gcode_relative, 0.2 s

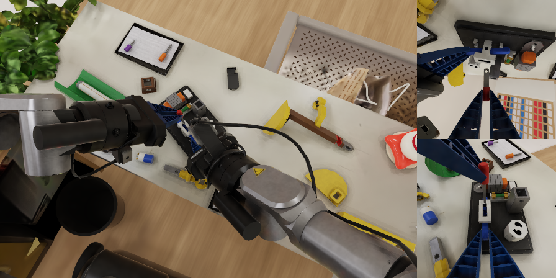R 413 -58 44, 38 63 -68, 86 -51 0, 10. L 436 -3 116, 54 -48 -69, 50 84 -20, 10. Camera 228 -157 758, 27 10 -96, 35 -94 0

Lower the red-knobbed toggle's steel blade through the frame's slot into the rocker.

T1 G91 G1 X0.0 Y0.0 Z0.0 A0.0 B0.0 C0.0 S0.0
T2 G91 G1 X-2.1 Y-0.4 Z-9.0 A-0.4 B-1.6 C0.1 S0.0
